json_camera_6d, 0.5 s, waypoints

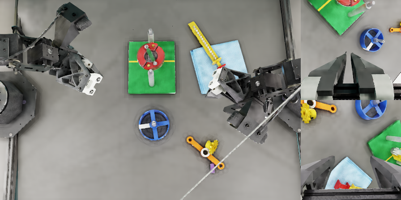R 170 8 656, -43 27 86, -81 -53 -25, 55. L -127 -62 631, 54 11 84, 67 55 -50, 5. Camera 805, -3 -20 -98
{"right": {"position": [0.170, 0.008, 0.656], "rotation": [-0.387, 0.808, -0.444, -0.814, -0.525, -0.246], "gripper": 0.055}, "left": {"position": [-0.127, -0.062, 0.631], "rotation": [0.511, -0.830, -0.224, 0.669, 0.548, -0.502], "gripper": 0.005}}

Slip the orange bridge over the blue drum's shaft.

{"right": {"position": [0.136, 0.081, 0.690], "rotation": [0.374, 0.899, -0.226, -0.927, 0.361, -0.101], "gripper": 0.047}, "left": {"position": [-0.201, -0.007, 0.618], "rotation": [0.514, -0.334, -0.790, 0.042, 0.930, -0.366], "gripper": 0.004}}
